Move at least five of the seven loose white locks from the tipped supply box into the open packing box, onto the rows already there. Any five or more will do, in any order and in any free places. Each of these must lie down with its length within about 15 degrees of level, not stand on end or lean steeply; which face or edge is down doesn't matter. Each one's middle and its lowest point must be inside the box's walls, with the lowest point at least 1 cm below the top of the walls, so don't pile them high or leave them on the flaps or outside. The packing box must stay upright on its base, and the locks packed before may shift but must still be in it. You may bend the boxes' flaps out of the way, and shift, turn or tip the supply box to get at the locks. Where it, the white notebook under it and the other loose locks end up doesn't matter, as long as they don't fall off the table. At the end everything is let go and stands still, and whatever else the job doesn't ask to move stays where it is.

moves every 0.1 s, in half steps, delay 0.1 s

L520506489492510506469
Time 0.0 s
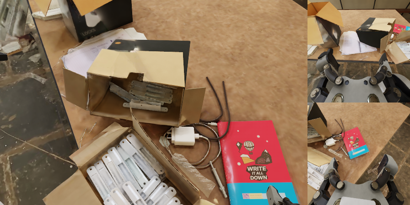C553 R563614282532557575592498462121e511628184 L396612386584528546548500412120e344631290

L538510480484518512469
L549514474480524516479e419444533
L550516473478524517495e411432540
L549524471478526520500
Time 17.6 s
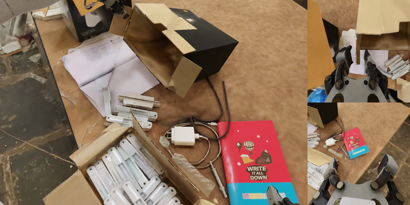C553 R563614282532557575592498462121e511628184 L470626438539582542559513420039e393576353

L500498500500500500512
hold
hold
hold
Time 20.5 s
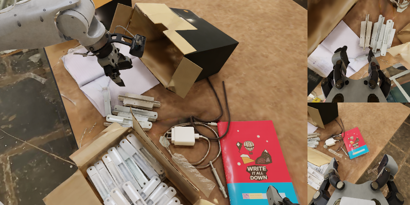C553 R563614282532557575592498462121e511628184 L473654386539592497488502401057e378590352

L527538479497512502500
L529538475497512502500
L522532480497510502500
L516526485497508502500
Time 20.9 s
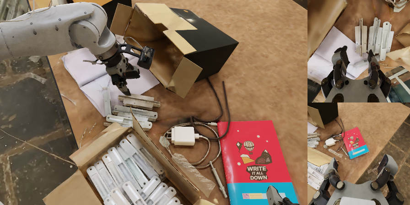C553 R563614282532557575592498462121e511628184 L478660382537593492479500402057e385592351

L511522491
L509518495
L506518498
L505516496
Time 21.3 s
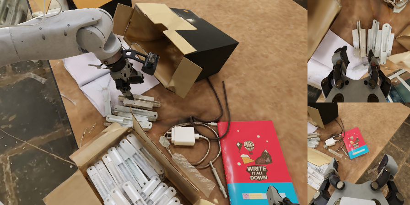C553 R563614282532557575592498462121e511628184 L479663381536593491478499402057e388593350

L503516498
L505514496
L503516498
L503510498
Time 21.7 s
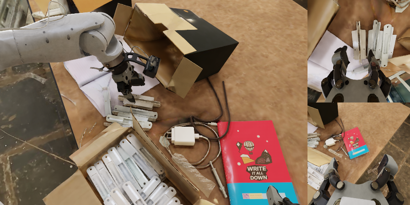C553 R563614282532557575592498462121e511628184 L481666381536593491478499402057e389594349

L502506499
hold
hold
hold
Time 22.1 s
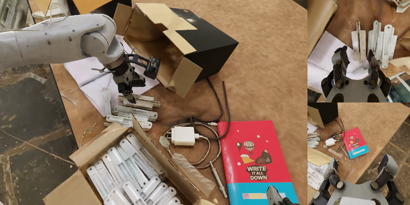C553 R563614282532557575592498462121e511628184 L481667381536593491478499402057e390594349

hold
L503506500500498500500
L504510502502496499500
L504512502
L503512500500496500500
L504512499
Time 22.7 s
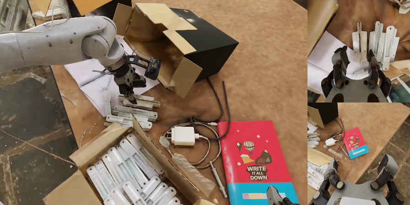C553 R563614282532557575592498462121e511628184 L482669381537593493480500402057e391595349

L504512499500496500500
L504512499
L504514499
L504514499
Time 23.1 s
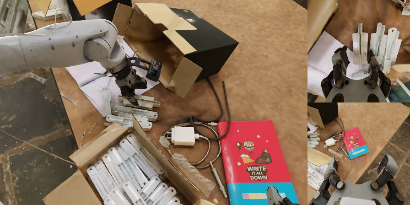C553 R563614282532557575592498462121e511628184 L483671381537593493482500402057e392596348

L503512500
L504512499
L503512498
L503514498
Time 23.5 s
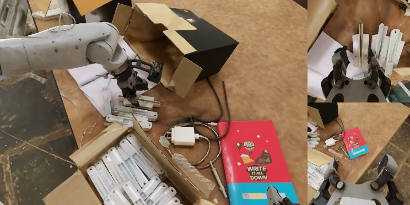C553 R563614282532557575592498462121e511628184 L484673381537593493482500402057e393596347

L504514499
L504512499
L502506499
hold
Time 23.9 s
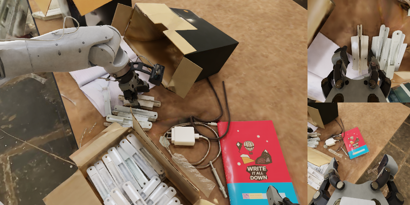C553 R563614282532557575592498462121e511628184 L484675381537593493482500402057e395597347

hold
hold
L498502501500500500460
L498502501500500500460
L500502500500500500460
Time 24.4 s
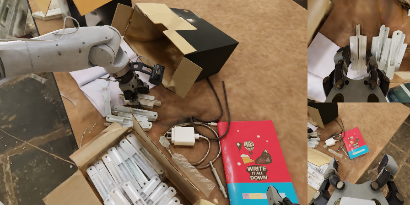C553 R563614282532557575592498462121e511628184 L484675381537593493482500402043e395597347

L499502498500500500460
L497502500500500500460
L497502500500500500460
L498474501
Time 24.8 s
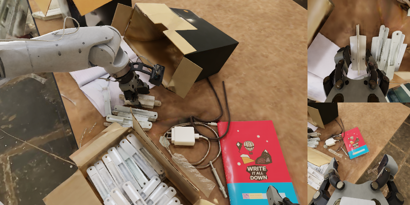C553 R563614282532557575592498462121e511628184 L485675381538592493482500402043e394596347

L498448501
L503410495502502499490
L503390485
L505386465503508498490
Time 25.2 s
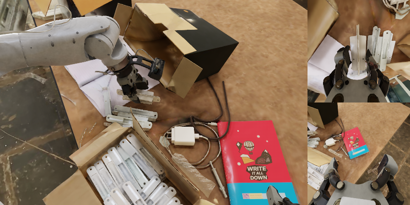C553 R563614282532557575592498462121e511628184 L484661378536593493481500402043e391593349

L504392451503514498490
L504396441502514496490
L505396442502512496490
L506404434503516498490
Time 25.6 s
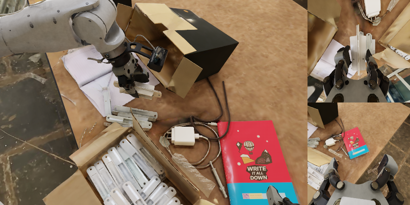C553 R563614282532557575592498462121e511628184 L484644368536593490473500404043e387588352

L509410424503518498490
L509436424503518498490
L509458431503516498490e502464506
L509472434502516499490e505460506
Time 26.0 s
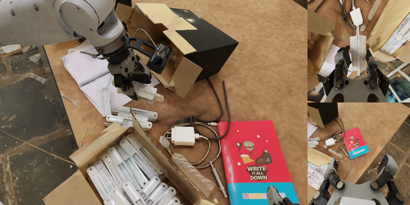C553 R563614282532557575592498462121e511628184 L486629353536592487462502407043e386583353

L506480462503510500490
L506488459502510499490
L510494439502514499490
L513494423502516499490e517472502
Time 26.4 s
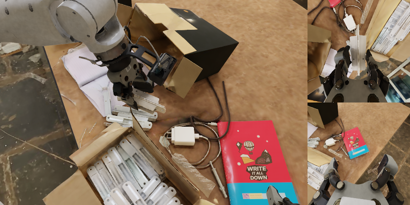C553 R563614282532557575592498462121e511628184 L487626341535592485453503412043e388578354

L509496450502510499490e510464503
L506494457503512500490
L511496443503514500490
L513496423502518499490
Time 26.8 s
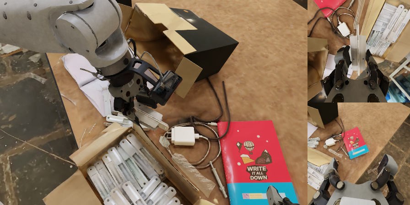C553 R563614282532557575592498462121e511628184 L489626330534593483446504416043e391574354

L509496450502512499490e516478498
L508496453502510499490e519474498
L509496444502512499490
L513496423502518499490
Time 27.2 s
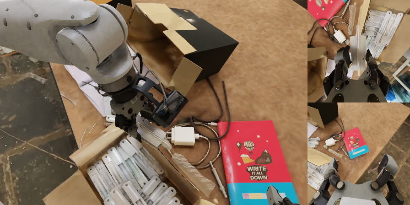C553 R563614282532557575592498462121e511628184 L491626318533592480438505421043e395572353

L510496451502512499490
L508504453502512499490
L511512443502512499490e531486491
L514516425502516499490e542486485
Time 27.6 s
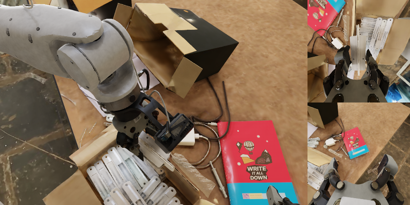C553 R563614282532557575592498462121e511628184 L493627307531592478432506427043e401572351

L513536449503514500490
L512556467500510500490
L508572478500506500490
L506570485
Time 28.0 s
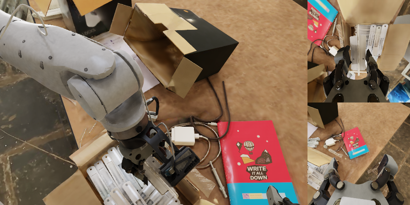C553 R563614282532557575592498462121e511628184 L496636299530592477426507433043e407574349

L504562492500504503490
L503550498
L503538498e502532493
L503530498e499530496
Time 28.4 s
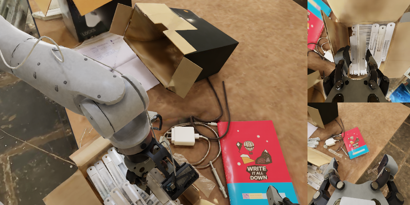C553 R563614282532557575592498462121e511628184 L497646298529593477425507434043e408579348

L502516496
L503512498
L503514500
L500516500
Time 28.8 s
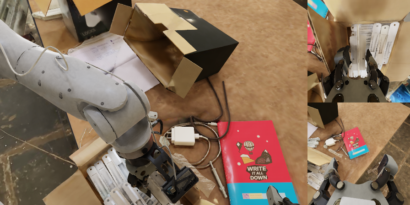C553 R563614282532557575592498462121e511628184 L497650298529593476425507434043e408582347

L500514500
L502514499
L502514499
L502512499
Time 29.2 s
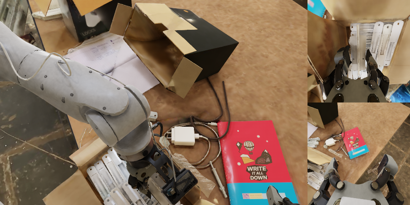C553 R563614282532557575592498462121e511628184 L497653298529593476425507434043e408584346

L500506500
hold
hold
hold
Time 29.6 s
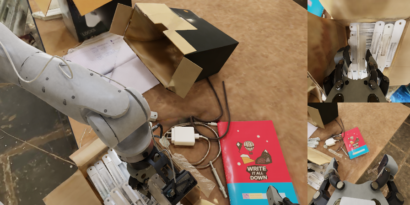C553 R563614282532557575592498462121e511628184 L497654298529593476425506434043e409584346

L502504499
L502510499
L500512500499500498490
L500512500
L501514502
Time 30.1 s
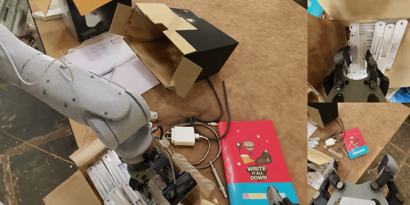C553 R563614282532557575592498462121e511628184 L497656298530592476425507434043e408585346

L501514502
L501512502
L502512499502502499490
L502512499
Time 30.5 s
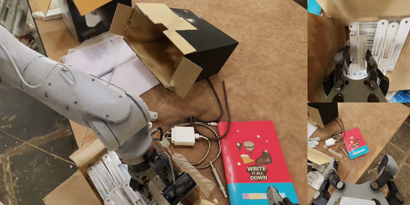C553 R563614282532557575592498462121e511628184 L498659298530592476425508434043e408586346

L500512497
L500512500
L500510500
L500510500
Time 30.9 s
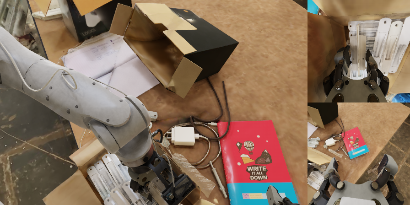C553 R563614282532557575592498462121e511628184 L498661298530592476425508435043e408587345

L500500500
L500500500
hold
hold
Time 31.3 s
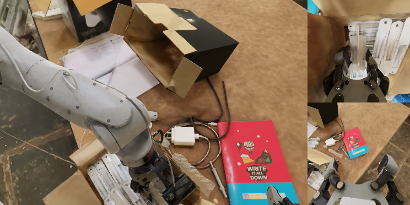C553 R563614282532557575592498462121e511628184 L498661298530592476425508435043e409587345

hold
hold
L500500500500500500514
L500500500500500500509
L500500500500500500507
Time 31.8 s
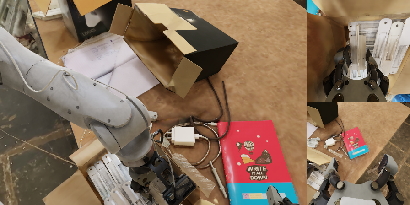C553 R563614282532557575592498462121e511628184 L498661298530592476425508435051e409587345

hold
hold
hold
L492476506
L483450514
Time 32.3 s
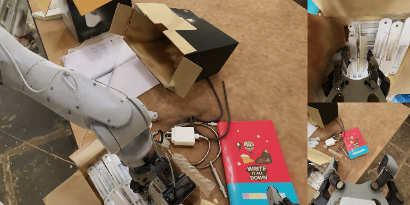C553 R563614282532557575592498462121e511628184 L497660298529593476424507435051e407586346

L467430536500502497500
L451428551502504496500
L448452559503504495500
L451476557503504495500e428500522
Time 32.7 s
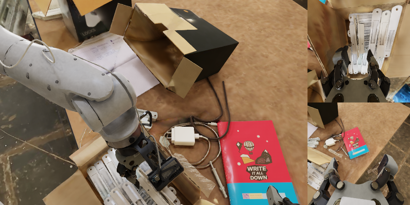C553 R563614282532557575592498462121e511628184 L489648306531592476423509437051e398581351

L448490557503506498500e430508515
L467496536
L471496538500504497500
L463496547502508496500
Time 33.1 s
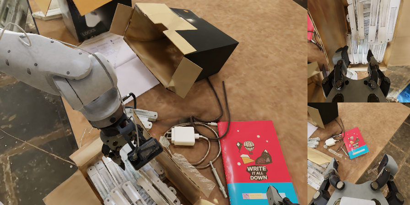C553 R563614282532557575592498462121e511628184 L481646314531592475420511442051e386581354

L454496564503506498500
L471496538
L475498543500506497500
L470498552502512496500
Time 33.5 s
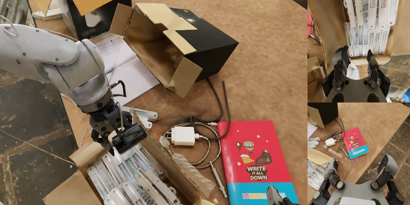C553 R563614282532557575592498462121e511628184 L475646323531592475417513445051e378580354

L462500571502510496500
L475500543
L478504546500504500500
L471504554500512500500
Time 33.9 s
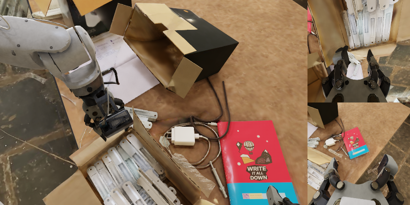C553 R563614282532557575592498462121e511628184 L469646333531591474414515452051e372578354

L466506573502510499500
L477502551
L478506556504506505500
L478512559500512503500e526424500
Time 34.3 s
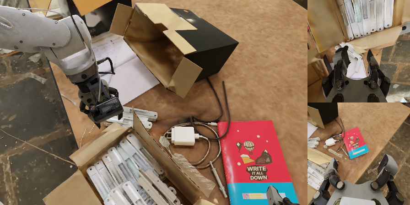C553 R563614282532557575592498462121e511628184 L464647343529591470410515459051e371568355

L469516580504512505500
L481510553504506505500
L486512547501506504500e529478498
L487516554498512504500e540484499
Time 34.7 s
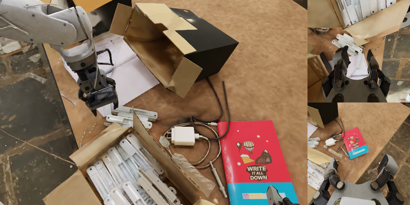C553 R563614282532557575592498462121e511628184 L460650354525592468407514466051e376559355

L480524577501512507500
L489516550501506504500
L490518546499506506500
L487522554498512507500e563496493
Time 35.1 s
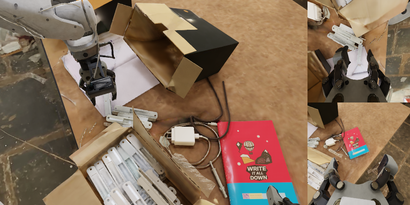C553 R563614282532557575592498462121e511628184 L457653365519592466404510473051e384559354

L483526569501512507500e575502489
L483518549502506506500
L490520539501504504500
L492528532498508504500
